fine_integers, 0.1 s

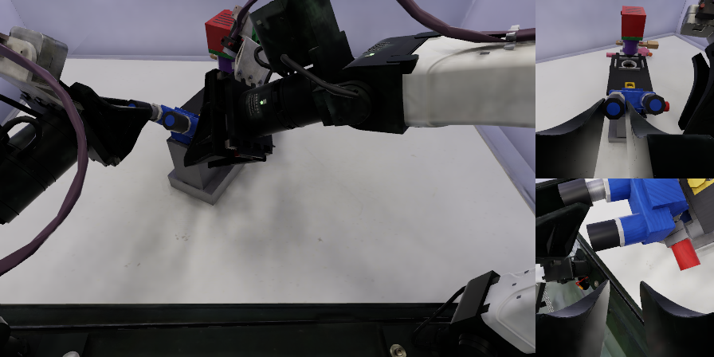R 214 45 178, 29 79 -54, 48 -61 -64, 38. L 263 139 219, 88 -47 9, -48 -88 4, 25. Camera -85 -25 483, 64 -4 -76, -3 -100 3
21449,4514,17755,-21669,-3968,-6178,3769,26309,13926,21918,18421,-4309,19989,2494

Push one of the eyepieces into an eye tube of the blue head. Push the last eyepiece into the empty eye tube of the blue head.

21449,4514,17755,-21648,-3978,-6174,3764,26396,13889,22117,19157,-4502,19317,0
